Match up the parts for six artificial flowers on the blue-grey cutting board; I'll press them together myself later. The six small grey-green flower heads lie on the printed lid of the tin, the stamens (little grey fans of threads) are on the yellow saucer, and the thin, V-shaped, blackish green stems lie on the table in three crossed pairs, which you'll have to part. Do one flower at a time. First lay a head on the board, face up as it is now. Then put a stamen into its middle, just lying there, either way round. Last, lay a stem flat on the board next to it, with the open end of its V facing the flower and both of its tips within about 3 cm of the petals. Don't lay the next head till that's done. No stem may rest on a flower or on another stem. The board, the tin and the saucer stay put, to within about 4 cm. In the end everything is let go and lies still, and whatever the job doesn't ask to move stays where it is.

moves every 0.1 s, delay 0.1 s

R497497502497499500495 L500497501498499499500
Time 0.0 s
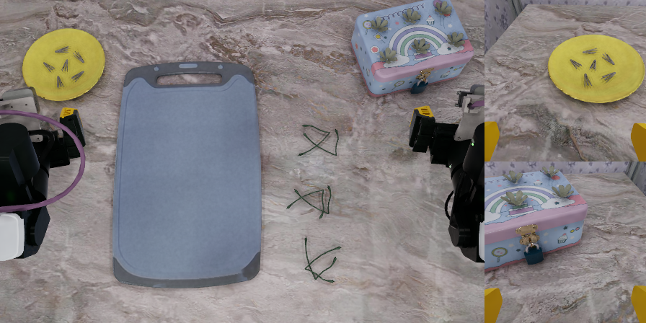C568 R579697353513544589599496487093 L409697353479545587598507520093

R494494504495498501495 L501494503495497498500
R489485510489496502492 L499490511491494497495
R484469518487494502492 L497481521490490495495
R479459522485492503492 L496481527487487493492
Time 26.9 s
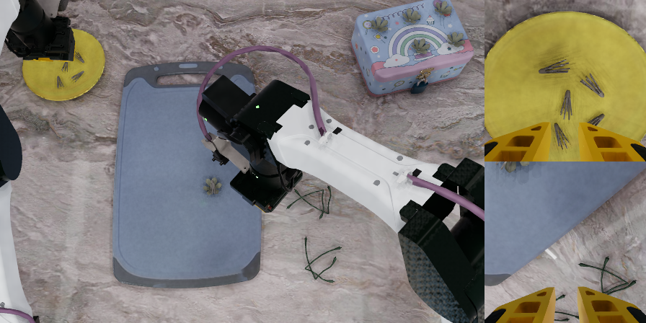C568 R506700320504600495563501578016 L412706386501599512600499498019

R514489483504468504500
R514490482504467504500
R514490482504467504500
R514491482504467504500
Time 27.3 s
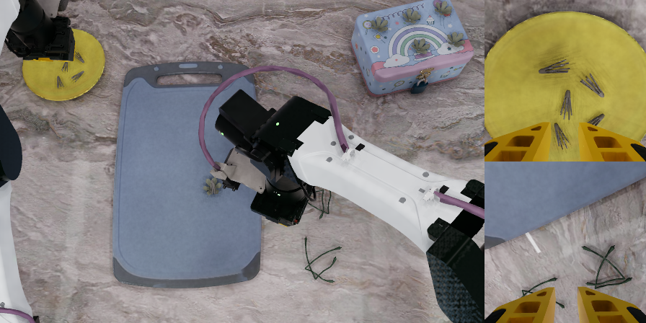C568 R512700315504600496540502592016 L412706386501599512600499498019

R514492482504467503500
R515493481504467503500
R515495481504467503500
R515496480504467503500
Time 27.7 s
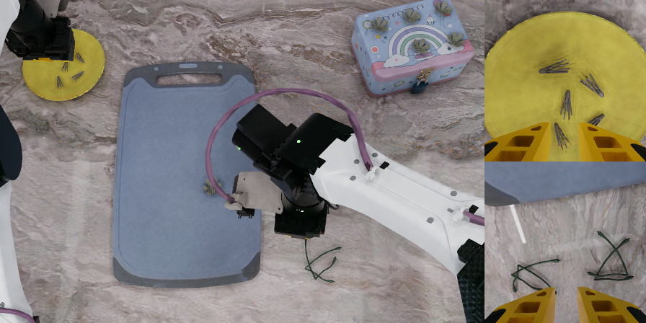C568 R517700310503600497514503599016 L412706386501599512600499498019

R514498481504466503500
R513500481503466503500
R512503483503467502500
R510505484503469502500
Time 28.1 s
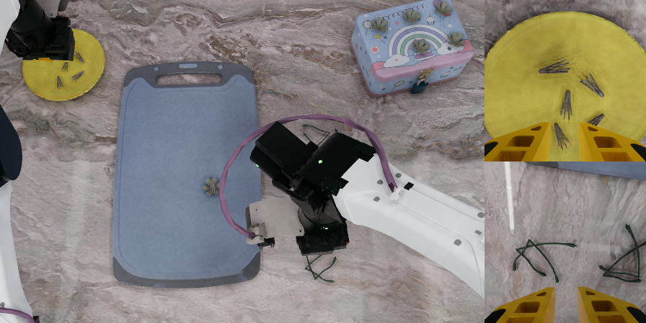C568 R522701306503600497487503599016 L412706386501599512600499498019

R507504487504474503500
R504504490504477503500
R502503493504480503500
R501504494504481503500
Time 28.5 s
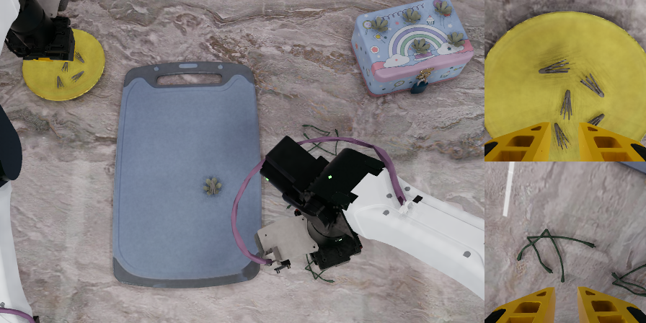C568 R524704303503600498467503594016 L412706386501599512600499498019

R502504493503482502500
R501502493503485502500
R501502494503486502500
R501503494503486502500
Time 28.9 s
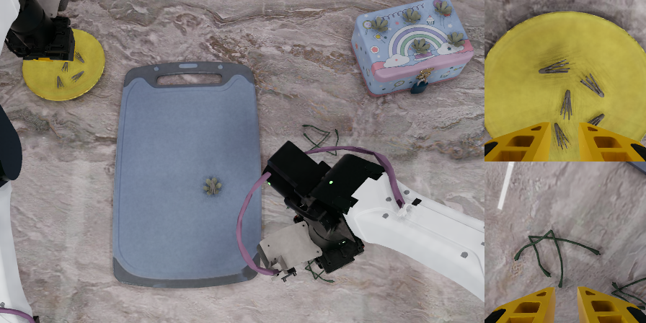C568 R524706303502600498456503590016 L412706386501599512600499498019

R501502494503488502500
R501500494503490502500
R501498494503492501500
R501498494502493501500
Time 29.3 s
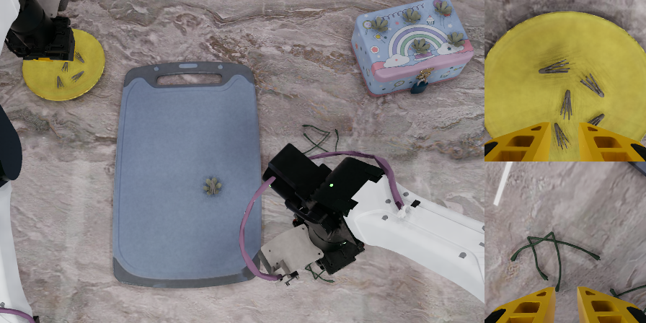C568 R524707303502600499451502587016 L412706386501599512600499498019

R502498494502494501500
R502498494502495501500
R502497495502496501500
R500497498502497501500
